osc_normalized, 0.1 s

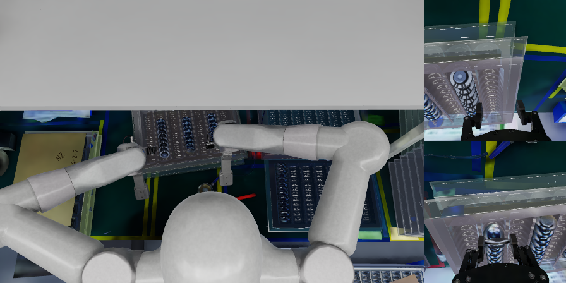R 412 -7 110, 22 12 -97, -15 98 9, 39. L 395 255 125, 40 5 -91, -13 99 0, 52. Camera 36 4 1222, 33 0 -94, -1 -100 -1

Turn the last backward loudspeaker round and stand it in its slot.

[0.001, -0.003, -0.003, 0.054, 0.033, -0.255, 0.32, 0.000, 0.000, 0.000, 0.000, 0.000, 0.000, -0.48]
